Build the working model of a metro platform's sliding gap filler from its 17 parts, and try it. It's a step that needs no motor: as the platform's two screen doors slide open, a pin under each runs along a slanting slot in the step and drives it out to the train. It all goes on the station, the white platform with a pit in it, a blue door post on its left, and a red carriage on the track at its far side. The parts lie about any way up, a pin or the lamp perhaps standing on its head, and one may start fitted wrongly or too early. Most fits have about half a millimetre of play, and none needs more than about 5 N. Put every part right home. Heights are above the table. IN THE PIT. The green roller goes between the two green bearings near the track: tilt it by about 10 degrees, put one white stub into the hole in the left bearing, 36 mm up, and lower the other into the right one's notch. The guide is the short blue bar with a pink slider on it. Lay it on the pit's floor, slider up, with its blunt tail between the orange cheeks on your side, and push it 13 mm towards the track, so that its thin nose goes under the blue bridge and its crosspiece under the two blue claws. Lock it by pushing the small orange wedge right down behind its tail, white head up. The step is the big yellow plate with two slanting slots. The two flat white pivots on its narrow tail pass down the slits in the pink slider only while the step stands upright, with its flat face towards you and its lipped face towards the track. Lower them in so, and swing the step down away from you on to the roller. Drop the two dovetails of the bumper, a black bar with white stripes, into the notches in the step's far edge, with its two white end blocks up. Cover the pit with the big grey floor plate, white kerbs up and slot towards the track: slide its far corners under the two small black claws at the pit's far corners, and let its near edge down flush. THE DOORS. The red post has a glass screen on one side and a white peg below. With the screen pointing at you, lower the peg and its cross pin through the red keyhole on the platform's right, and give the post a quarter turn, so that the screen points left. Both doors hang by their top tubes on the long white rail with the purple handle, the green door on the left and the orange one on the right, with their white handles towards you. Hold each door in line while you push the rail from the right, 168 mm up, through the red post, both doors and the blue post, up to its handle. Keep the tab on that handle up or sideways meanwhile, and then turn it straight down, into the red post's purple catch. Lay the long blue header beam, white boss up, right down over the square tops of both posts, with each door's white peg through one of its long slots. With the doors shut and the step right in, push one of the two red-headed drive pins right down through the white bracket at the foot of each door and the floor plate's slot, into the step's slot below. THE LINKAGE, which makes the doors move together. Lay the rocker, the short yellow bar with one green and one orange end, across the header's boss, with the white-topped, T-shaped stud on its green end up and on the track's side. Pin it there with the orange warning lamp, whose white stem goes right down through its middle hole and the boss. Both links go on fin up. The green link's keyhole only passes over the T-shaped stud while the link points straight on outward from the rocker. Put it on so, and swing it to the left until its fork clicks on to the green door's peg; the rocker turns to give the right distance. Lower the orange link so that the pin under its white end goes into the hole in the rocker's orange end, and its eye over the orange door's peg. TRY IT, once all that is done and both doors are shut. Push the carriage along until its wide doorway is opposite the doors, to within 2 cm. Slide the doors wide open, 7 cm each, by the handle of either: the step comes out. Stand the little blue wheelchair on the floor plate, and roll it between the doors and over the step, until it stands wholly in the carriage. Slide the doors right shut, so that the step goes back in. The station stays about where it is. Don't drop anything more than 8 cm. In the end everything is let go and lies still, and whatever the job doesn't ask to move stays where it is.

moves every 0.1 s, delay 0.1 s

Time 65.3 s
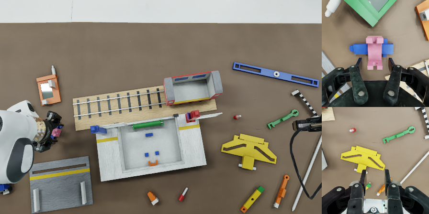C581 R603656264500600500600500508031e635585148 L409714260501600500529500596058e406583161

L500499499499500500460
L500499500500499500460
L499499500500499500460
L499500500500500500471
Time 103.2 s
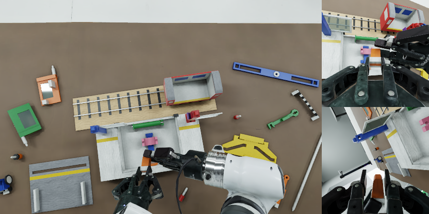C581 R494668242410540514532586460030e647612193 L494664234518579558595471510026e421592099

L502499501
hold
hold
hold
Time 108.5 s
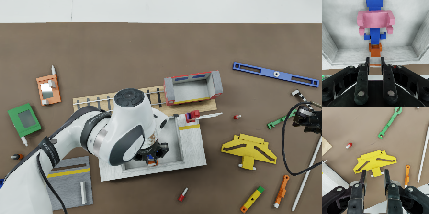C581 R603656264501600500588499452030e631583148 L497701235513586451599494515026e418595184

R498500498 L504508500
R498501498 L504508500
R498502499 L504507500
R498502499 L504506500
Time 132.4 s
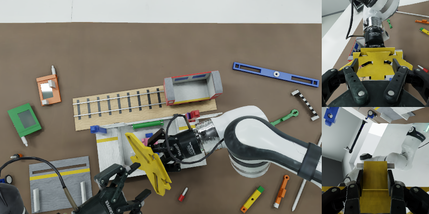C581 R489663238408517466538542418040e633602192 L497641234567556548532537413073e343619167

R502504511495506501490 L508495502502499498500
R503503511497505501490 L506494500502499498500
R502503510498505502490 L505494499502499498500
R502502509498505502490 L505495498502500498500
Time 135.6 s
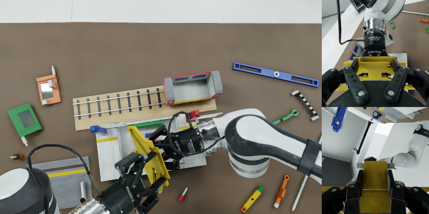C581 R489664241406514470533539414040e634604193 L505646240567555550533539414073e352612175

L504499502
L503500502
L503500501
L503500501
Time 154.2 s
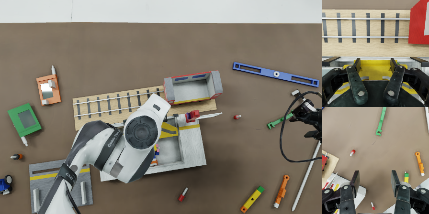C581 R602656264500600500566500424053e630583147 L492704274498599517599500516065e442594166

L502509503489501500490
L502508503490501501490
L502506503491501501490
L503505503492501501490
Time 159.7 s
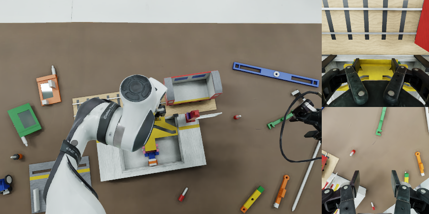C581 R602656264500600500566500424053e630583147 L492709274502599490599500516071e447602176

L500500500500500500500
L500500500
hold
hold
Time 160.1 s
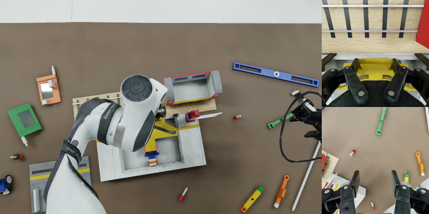C581 R602656264500600500566500424053e630583147 L492709273501599489599500516073e447602176

R504504504500491500489 L500491503
R507508508500482500489 L499482506502500500500
R514516515500466499489 L498463508
R518522519500454498500 L497444511503499499500
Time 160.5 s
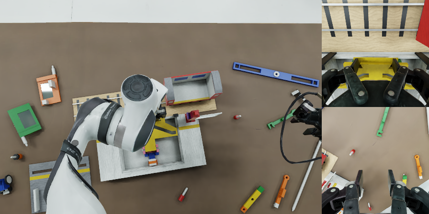C581 R603657265500600500573500431042e630583148 L492708272501599488599501516073e446601176

R521526523500446498500 L488421508504499500500
R523528524500442497500 L478405505504499500500
R523528525500440496500 L469395499505498500500
R523527525500439496500 L465392495505498500500
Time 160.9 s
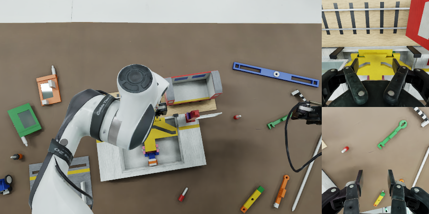C581 R609665271500600501597500477041e629583153 L491692274501599488599500514073e443599175

R522526525500439496500 L462395492505497500500
R522524525500439496500 L460399490505497500500
R521523525499439496500 L456404488505497501500
R520523525499439496500 L452408487505497501500
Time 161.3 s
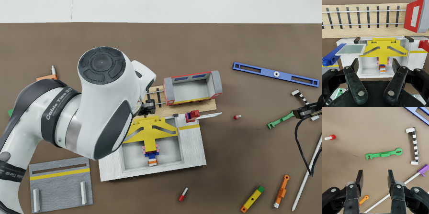C581 R617674278502600503592497538041e627584159 L482664271502599489599500514073e432591169

R520524525498439496500 L443416484505497501500
R517527525497438498500 L436423482505497501500
R514532526495438501500 L424440477506497500500
R513537527494438503500 L416454473506497500500
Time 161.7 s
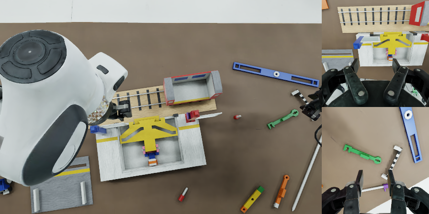C581 R625679285511599505553490584041e631587165 L468641266500600490599501514073e422586163

R514540527493438504500 L411477467505497499500
R514541527493438504500 L408496462504498498500
R513539526493440503500 L411519459504498497500
R512537525493442502500 L415534459505499496500
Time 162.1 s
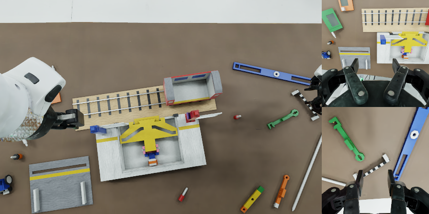C581 R632689293510599507486495599041e646597173 L439632258496600493599505515073e402582152

R508539522494453501500 L423548463506499495500
R506541518495463501500 L429556465506500495500e419519442
R501540512496477502500 L441557470506500495500e433520447
R498538508496486502500 L450554474506500496500
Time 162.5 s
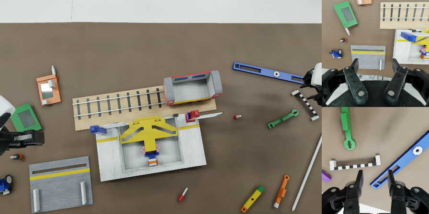C581 R636696298509599507451499587041e654604178 L419643250497600494599504517073e384583141

R497528506497493502500 L464542481507501497500
R496519505498495502500 L474531486507502497500
R496512505499496502500 L485519492506502497500
R496509505499496501500 L492511496506502498500
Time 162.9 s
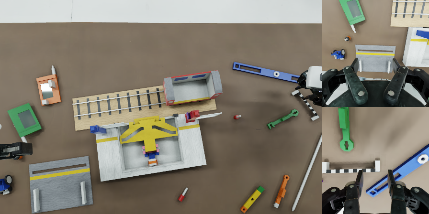C581 R636702298508600505445500584041e656608181 L408654244499600494598502518073e376586133

R497509504499497501500 L495506500506502498500
R496509504499497501500 L496504501506502498500
R496509503499497502500 L496504501506502498500
R497508502 L496504501506501498500
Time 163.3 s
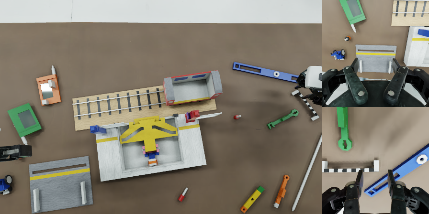C581 R636703299508599506444500583041e657609181 L407656243499600495598502517073e374587131

R499505501 L497503499505501498500
L498501498503500497500
R500498499 L498499498502500498500
R499496499 L499498499
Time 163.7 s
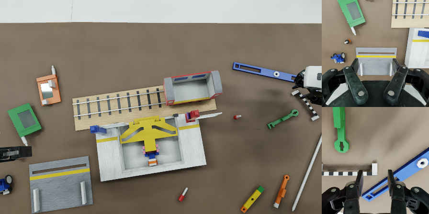C581 R636706300506600505443500582041e659612183 L406657243500600499599500515073e371589129

R499495498
R499496498 L501499502
R501498498 L501500502
R502499497 L501501502
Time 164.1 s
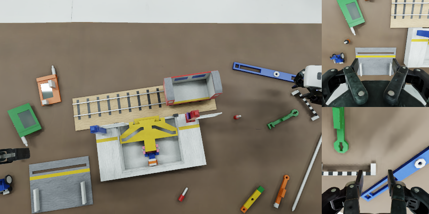C581 R635705300506600505442499582041e659612183 L406656243501600500599499515073e369590128

R503500497 L501501502
R503500497 L501501502
R503500498 L501500502
R503500498 L500500502
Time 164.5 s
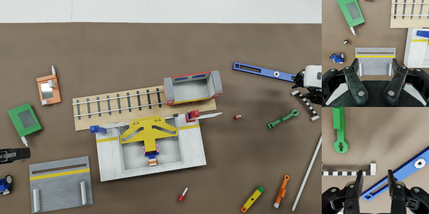C581 R635705300506600505442499582041e659612183 L407656243501600500599499516073e370590128

R502500498 L499500502
R502500498 L499500502
R501500498 L499500502
R501500498 L499499502
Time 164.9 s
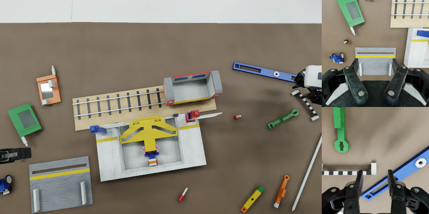C581 R635705300506600505442499582041e659612183 L407657243500600500599500516073e370589129

R500500498 L499498502
R500499498 L499497502
L499497502
L499498501
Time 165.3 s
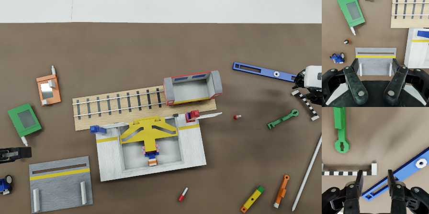C581 R635705300506600505442500582041e659612182 L407657243500600500599500516073e370589129

hold
hold
hold
hold
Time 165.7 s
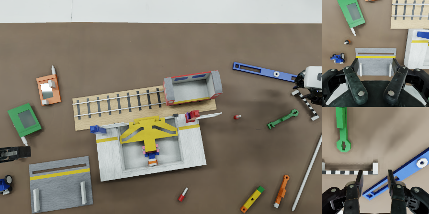C581 R636704299507600505442500582041e658611182 L406656244500600500599500516073e370589129

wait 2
R500513502
R501525502
R501533503
R500537504
R497532506
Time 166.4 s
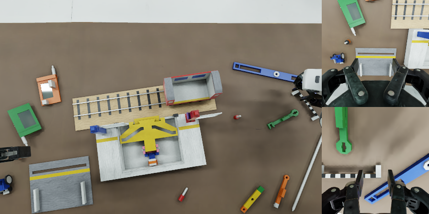C581 R638709298508600505443501582041e659612182 L406657244500600500599500516073e370589129

R493527508
R492519510
R491514510
R492511510
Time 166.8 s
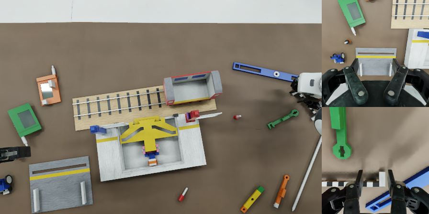C581 R638715298509599504443502582041e659613183 L406657243500600500599500516073e370589129

R492509510
R493509510
R493509510
R493509510
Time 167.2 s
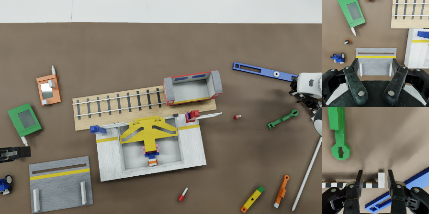C581 R638715298509599505443501582041e659614183 L406657243500600500599500516073e370589129

R495507509
R498504506
R500501503
R502498500
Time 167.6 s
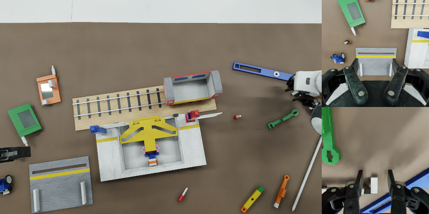C581 R636718300506600505443499582041e661617185 L406657243500600500599500516073e370589129

R502497498
R502496497
R501497497
R501497497
R501496497
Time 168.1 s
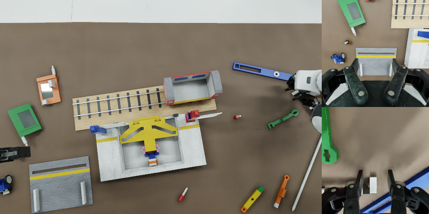C581 R636718301506600505443499582041e661618186 L406657243500600500599500516073e371589129

R501496498
R501496498
R502497498
R502498498
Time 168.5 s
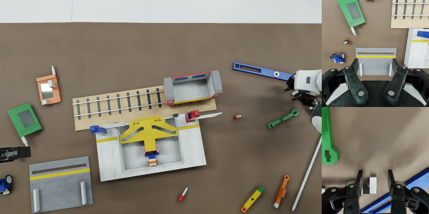C581 R636718301506600505443499582041e661618186 L406657243500600500599500516073e371589129

R502498498
R502498498500500499460
R502499498500500499460
R501500498500500500461
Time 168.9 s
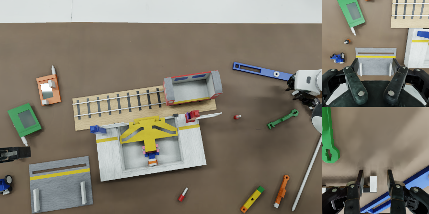C581 R636717301506600505443500582031e661617186 L406657243500600500599500516073e371589129

R500501498500500500477
R500502498500500500491
R500502498500500500491
R500502498500500500491
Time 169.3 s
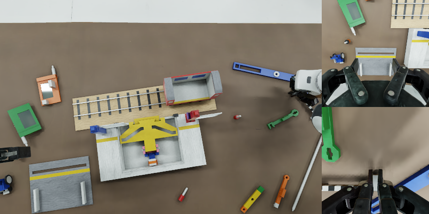C581 R636717300507600505443500582010e660617186 L406657243500600500599500516073e371589129

R500502498
R500502498
R500502499
R500502499
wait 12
R500492500
R500482500
R497463499499500501491
R492445498498500502491
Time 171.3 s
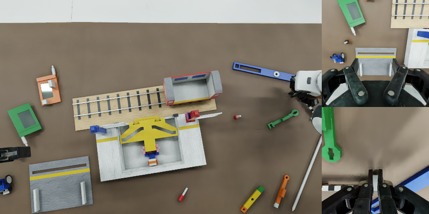C581 R637717300507600505443500582010e660616185 L406657243500600500599500516073e371589129

R477425494496499506491
R465413491494499508491
R456408489493498510491
R452408488493497511491
